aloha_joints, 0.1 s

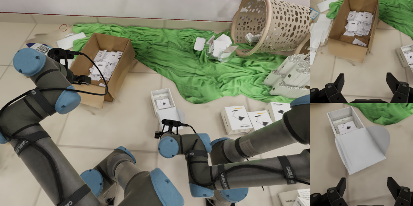R joints 2 -66 -142 -69 60 104, 261 -52 142, 53 -12 -84, -18 -98 3, 85. L joints -46 -55 -111 -85 72 40, 378 362 424, 47 -1 -88, 1 -100 2, 88. Camera -105 25 1048, 53 1 -85, 1 -100 0
[-0.799, -0.955, -1.931, -1.480, 1.253, 0.697, 1.00, 0.034, -1.161, -2.484, -1.211, 1.043, 1.807, 0.98]

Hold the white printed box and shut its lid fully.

[-0.799, -0.955, -1.931, -1.480, 1.253, 0.697, 1.00, 0.075, -1.120, -2.527, -1.211, 1.017, 1.868, 0.97]
